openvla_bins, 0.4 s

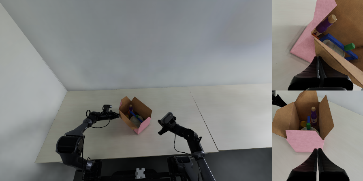R 168 222 767, -53 -7 84, 75 -51 43, 0. L -155 208 919, 61 12 79, 79 -6 -61, 0. Camera 987, 2 -64 -77

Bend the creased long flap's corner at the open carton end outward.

129 129 127 128 129 130 0 128 127 129 129 126 128 0
